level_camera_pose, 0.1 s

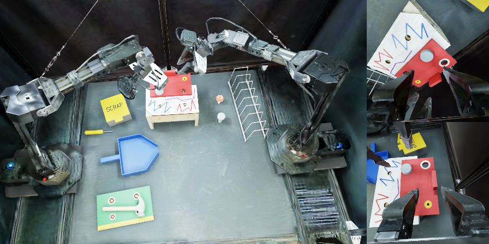R -26 777 594, -77 63 -6, -4 5 100, 40. L -111 775 524, 11 99 12, -76 1 65, 54. Camera 983, -1 91 42, 100 2 0
R494694399423563494496505600040 L472694381511599512424501565054

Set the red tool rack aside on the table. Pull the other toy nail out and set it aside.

R492693400421561495495502600040 L472694381511599512424501565055
